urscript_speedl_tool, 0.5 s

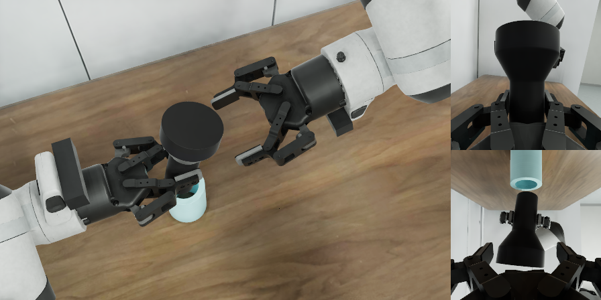R 5 630 355, -90 28 -34, 36 1 -93, 85. L -58 679 331, 94 -3 35, 35 -11 -93, 42. Camera 827, 0 89 46, 100 0 0

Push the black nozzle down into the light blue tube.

speedl(in_tool([-0.005, 0.000, -0.002, 0.01, -0.02, 0.01]), a=5) # right
rq_move(1) # right
speedl(in_tool([-0.002, 0.003, 0.005, 0.00, 0.01, 0.17]), a=5) # left
rq_move(250) # left
